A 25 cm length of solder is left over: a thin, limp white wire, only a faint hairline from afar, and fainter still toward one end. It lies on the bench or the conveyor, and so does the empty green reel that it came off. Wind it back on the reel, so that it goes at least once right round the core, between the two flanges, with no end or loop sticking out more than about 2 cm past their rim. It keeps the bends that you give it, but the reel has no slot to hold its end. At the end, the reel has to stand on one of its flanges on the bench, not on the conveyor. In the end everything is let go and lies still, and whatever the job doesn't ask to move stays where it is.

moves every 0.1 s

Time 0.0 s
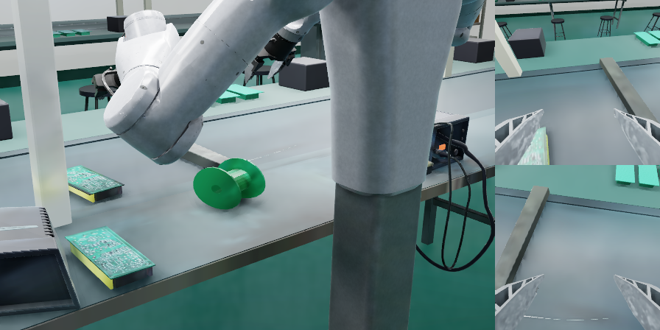C518 R502569636458581542569498572082e605524587 L425569579459556572588502548083e463548456

R499501499501497498500 L505501496497502501500
R499501497502494495500 L511502493494503502500
R498502496502490492500 L517503489490505502500
R496502495503487491500e494479509 L522505486488507502500e486485495
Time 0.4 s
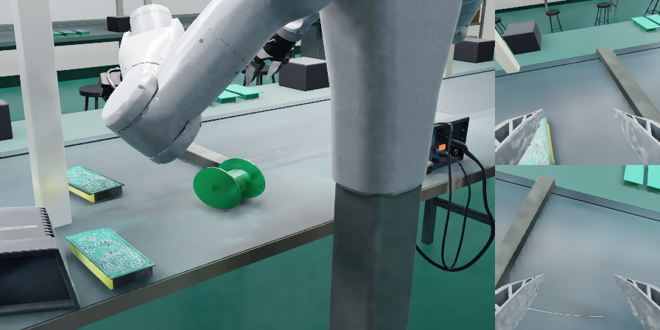C518 R502571634460583539560492579082e603522588 L430571575462563568590508543083e462547456

R496501495503486491500e494474511 L524503485487508503500e482480494
R499498499505485490500 L524503482485510505500
R498499499504485489500 L526502483485511504500
R497501496503484489500e488461511 L525503483486510503500e470458499
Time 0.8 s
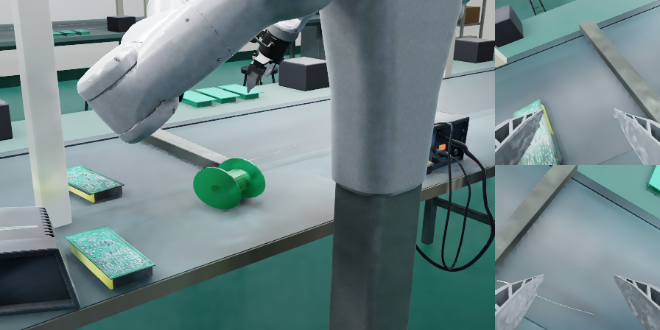C518 R501573631465588533539481590082e600512592 L442573568468575558594518527083e454537454

R497497498505484490500 L521502482486510504500
R497496499505484491500 L521502482486511504500
R496499496503483490500e484469504 L523503483486512503500e478454509
R496500497503484490500 L522503482486512503500
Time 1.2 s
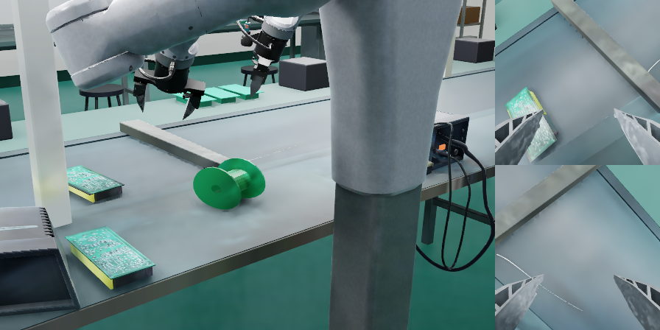C518 R500573629470591529513474596082e595499594 L452575560475585546597524507083e445520457

R495498498504483491500 L521501483487512502500
R495500496503483491500 L522501483487512501500
R496500496502483491500e478467498 L522502483488512501500
R495500495502482492500e476467496 L523502484488513501500
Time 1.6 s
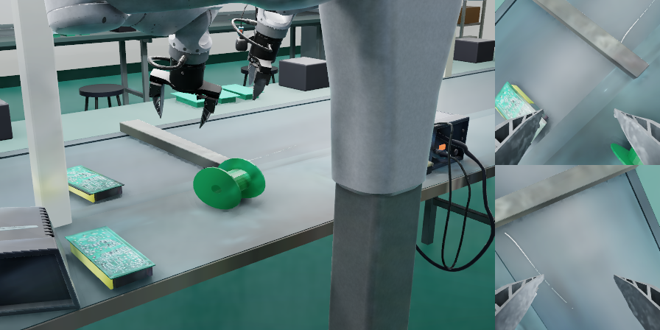C518 R498575626475594524486472595082e587490594 L462577553482592534596524486083e441503463

R496498498503482491500 L524503483488513500500e498456522
R496499497502482492500 L523503483488513500500
R496500496501482492500 L522503483488513499500
R497502495501483492500 L524503483488514498500e506463525
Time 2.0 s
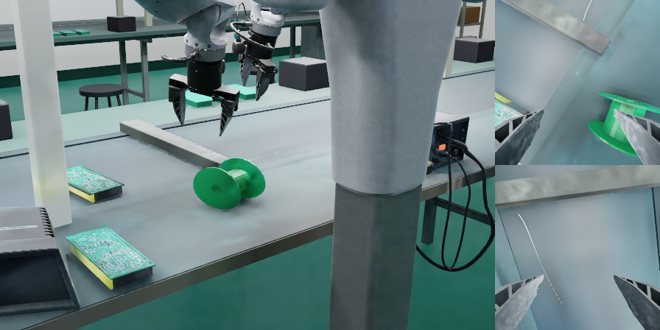C518 R497575624480596519459474587082e579482593 L473579546491598519592516465083e441489472

R496502495501483493500 L521503484490514499500
R496502495500484494500 L518503486491512499500
R497501498500489495500 L514503489493508498500e507481517
R498500499500491496500 L510502492495507499500
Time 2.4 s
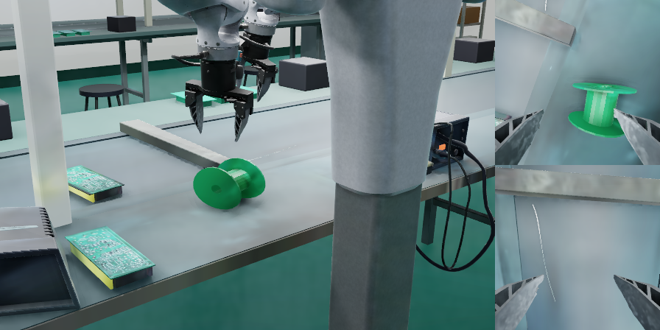C518 R496576623484597515442478578082e574480591 L481580540496599510587508451083e443480479

R499501498500492497500 L508502493496506499500
R499501498501493497500 L509502493496505499500e507486513
R499501498500494498500 L508502494496504499500e509481514
R499500499500496499500 L503501496497504500500
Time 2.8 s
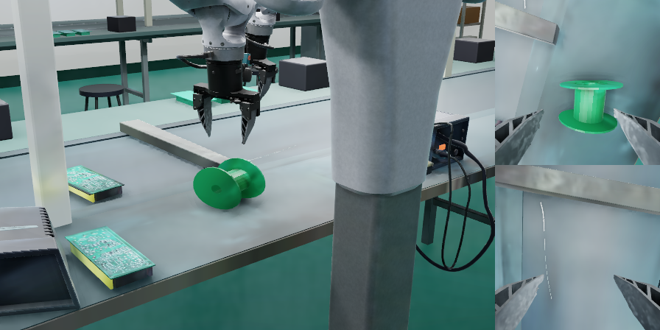C518 R496576622486598513433480572082e571479590 L485581538499600504583503444083e446475483

R500500500500496498500 L502501498498503500500
R500501499500495498500 L504501497498502499500e509484510
R499501500500496499500 L505501496498503499500e512480513
R500501499500496498500 L502501496498503500500
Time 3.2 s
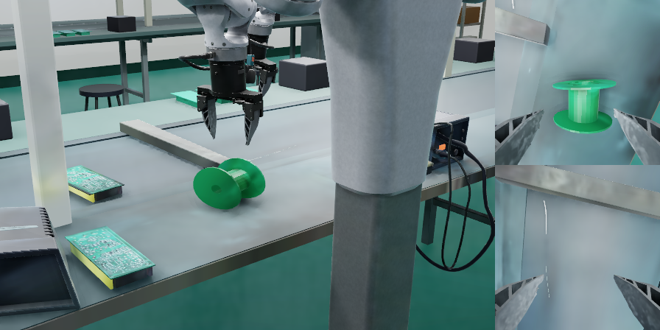C518 R495576621487598512429482568082e570479590 L487582536500600501580500440083e449470487

L501501498
Le504495504
Le504495504
hold
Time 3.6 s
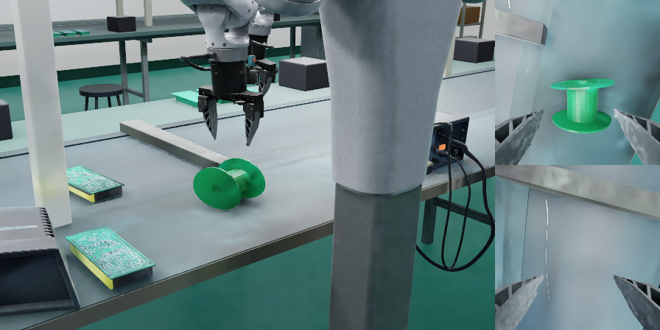C518 R495576621488598512428483567082e569479590 L487582536500600500580500440083e450468488

hold
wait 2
R499500499500496500500 L500504499498501501500
R499501497500492499500 L500507498496501502500
R498501496501488498500 L500511495494501502500e515492524
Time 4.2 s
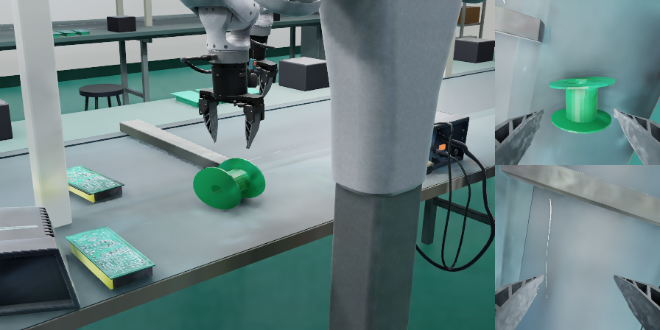C518 R495577620488599511422483560082e568479590 L487584535500600497579498439083e451469491

R497501495501485497500 L499514495493501503500e519490528
R497501494501483497500 L496516496493502504500
R497501494501482497500 L498517496494502503500
R497501494501482497500 L498518494494501502500e517500525
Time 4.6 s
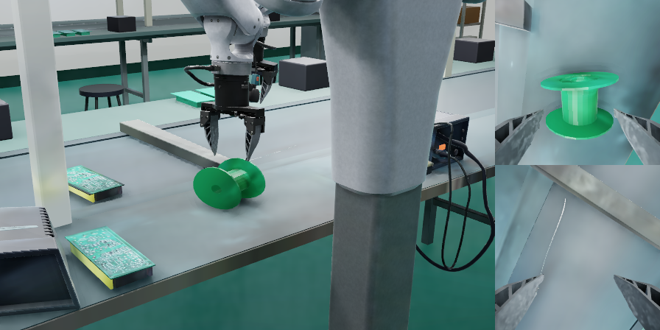C518 R494578618489599510409487538082e566478589 L487590533496599488579495438083e457468501

R497501494501482497500 L499518495495501502500e521497526
R497502493501482497500 L496517496496501503500
R497502493501482497500 L498518496497501502500
R497501494501482497500 L498518495497500501500
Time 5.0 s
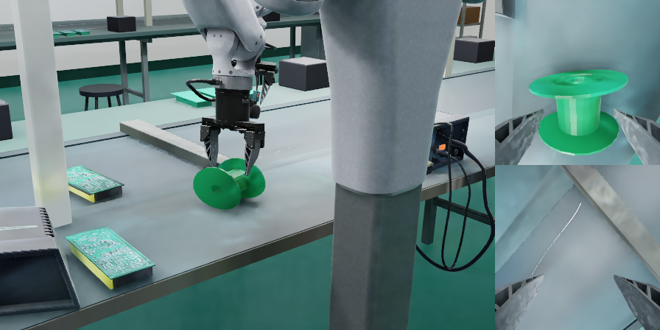C518 R493579615492599508401491512082e563478587 L486597532494598482578494438083e462469509

R497501495500484498500 L499516496e513503515
R497500496500489499500 L499511498e515498514
R498501497500491499500 L496508497498501502500
R498501497500492499500 L497507498
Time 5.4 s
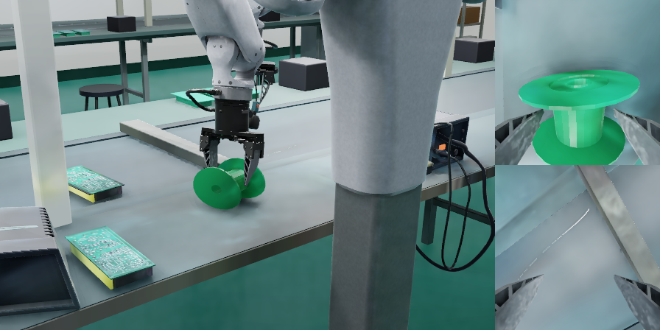C518 R493579613493599507400493495082e561478587 L486601531493598481578493438083e466471513

R498501497500493499500 L499508498
R498501497500493499500 L499507498
R498502497500493499500 L499507499e508502508
R498502497500493499500 L499508499499501501500e510501509
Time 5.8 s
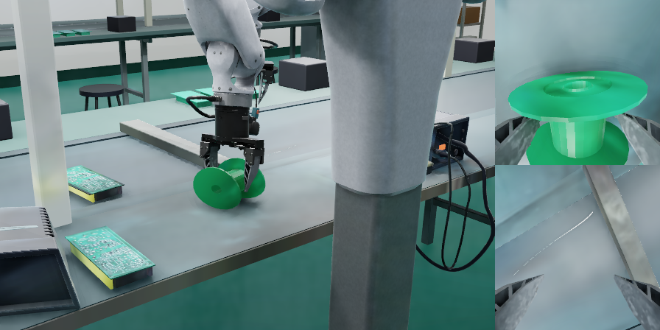C518 R492579613494600506401495485082e560478586 L486604530493598480578493438083e467472515

R499502497500495500500 L498505498
L500502499
hold
hold
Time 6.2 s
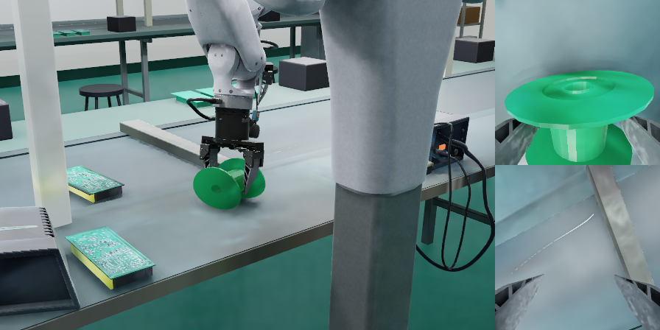C518 R492580612494600506402495482082e560478586 L486605530492598479578493438083e468473516

hold
L500500499500500500460
L500500500500500500460
L500500500500500500460
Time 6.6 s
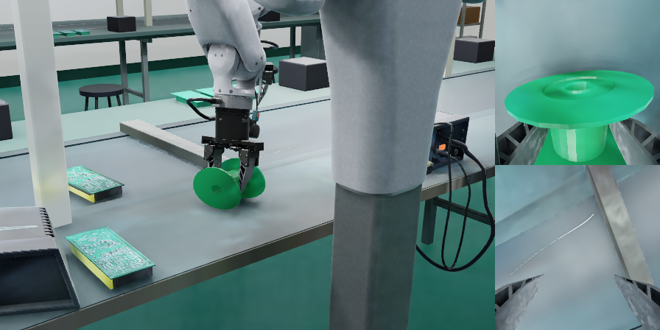C518 R492580612493600506402495482082e560478586 L486605530492597479578493438060e468473516

L500500500500500500460
L500500500500500500460
L500500500500500500460
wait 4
R499500499500496499500 L500495500503499499490
